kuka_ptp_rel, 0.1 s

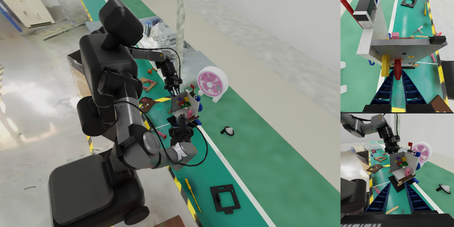R joints 24 -81 14 -104 11 -48 -41, 261 -237 196, 40 85 -33, 91 -42 3, 40. L joints -38 39 -35 -99 -105 -66 -48, 369 16 137, 7 -65 -76, -99 -12 1, 20. Camera -130 -892 1081, 31 62 -73, 90 -43 1

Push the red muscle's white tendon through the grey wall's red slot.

R: GRIP(40.0)
L: GRIP(38.4)
